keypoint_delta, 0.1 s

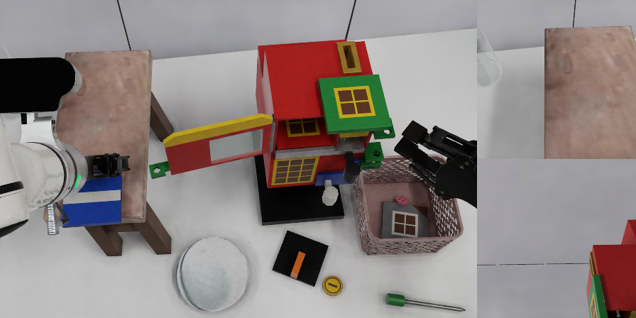R 189 527 298, -77 1 64, 1 100 0, 29. L -183 622 320, -2 86 50, 100 -1 5, 23. Camera 834, 0 88 47, 100 0 0

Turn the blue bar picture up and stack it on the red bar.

R500500500500495500500504500 L499499484502501499493501498
